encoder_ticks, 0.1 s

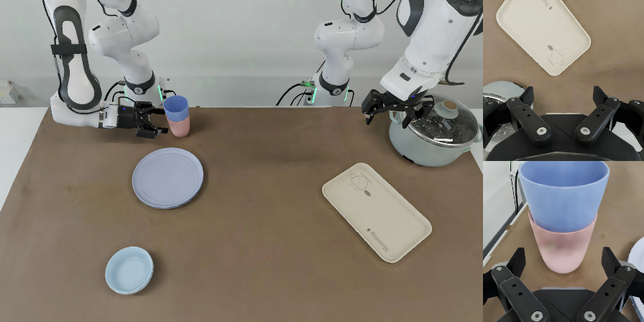R joints 34 -8 -48 -157 54 103 -152, 291 -257 69, -20 90 -39, 97 22 0, 88. L joints 2 -6 -11 -104 0 94 5, 507 363 298, -7 3 -100, -18 -98 -2, 87. Camera 1036 -37 902, -57 4 -82, 3 100 3
2433,1953,1504,258,2663,3219,324,88,2070,1975,1926,869,2047,3113,2101,87

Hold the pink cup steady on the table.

2457,1959,1530,244,2706,3245,315,88,2047,1918,1905,800,2028,3146,2122,83
